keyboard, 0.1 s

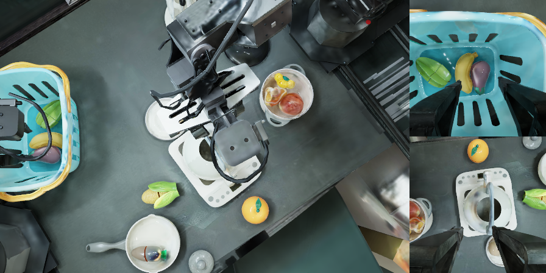R 20 508 91, 16 95 -27, -87 1 -49, 35. L -355 582 66, 33 94 -4, 12 -9 -99, 46. Camera 703, 0 99 14, 100 0 0

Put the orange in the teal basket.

R> d6 r2 w12 L> d10 r8 s2 q1 z4
